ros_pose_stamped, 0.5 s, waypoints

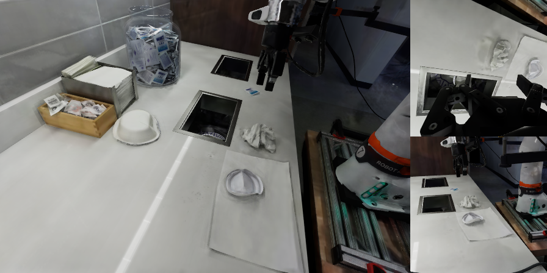R 360 -69 143, -5 29 -95, -31 90 29, 88. Camera 379 516 416, 17 -73 -66, -94 -32 10
pose: {position: {x: 0.3599, y: -0.0693, z: 0.1428}, orientation: {x: 0.159, y: -0.976, z: -0.150, w: 0.003}}
gripper: {position: 0.0875}

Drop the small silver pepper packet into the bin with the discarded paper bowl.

pose: {position: {x: 0.3374, y: 0.0015, z: 0.1125}, orientation: {x: 0.093, y: -0.986, z: 0.139, w: -0.016}}
gripper: {position: 0.0880}
